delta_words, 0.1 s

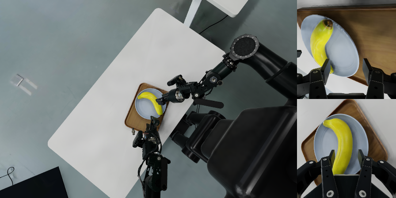R 75 825 108, -53 85 1, 71 44 55, 53. L 14 823 -28, -6 81 58, -43 51 -75, 56. Camera 909, 1 99 12, 100 -1 0

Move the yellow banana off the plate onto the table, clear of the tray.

R right 28 up 14 away 12 tipnear 3 cw 1 close 26 L right 13 up 4 away 34 cw 4 tipleft 5 open 1
